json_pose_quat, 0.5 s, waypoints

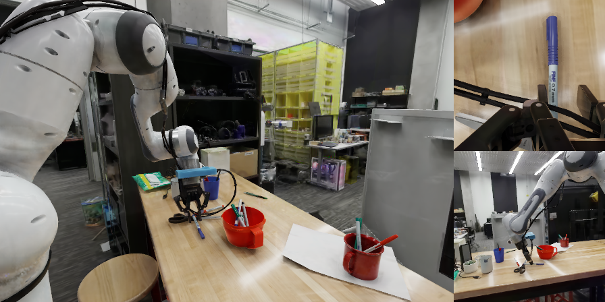R 503 92 35, -25 -34 -91, -82 57 0, 34. Camera -44 -406 432, 82 54 -20, 54 -84 -1
{"arm": {"position": [0.503, 0.092, 0.035], "rotation": [0.193, 0.451, -0.866, 0.098], "gripper": 0.034}}

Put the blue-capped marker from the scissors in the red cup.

{"arm": {"position": [0.510, 0.094, 0.012], "rotation": [0.185, 0.457, -0.865, 0.095]}}
